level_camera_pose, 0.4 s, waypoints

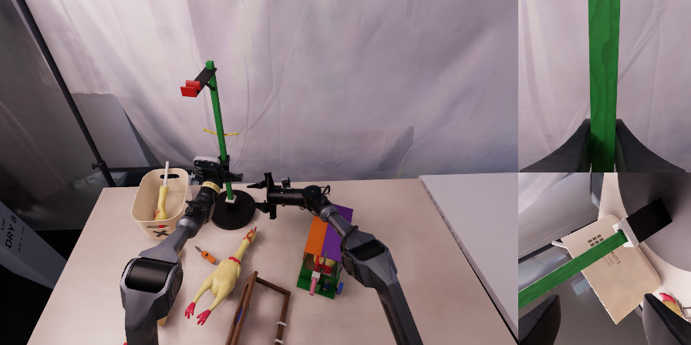R -36 741 614, -88 34 33, 11 83 -55, 59. L -126 610 663, 23 0 97, 97 -1 -23, 16. Camera 894, -1 71 70, 100 2 0
R491685404412534533511583445059 L468652416523500597597499477016

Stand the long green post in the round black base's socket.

R491685404412533533511583445060 L468654416522500597597499478000
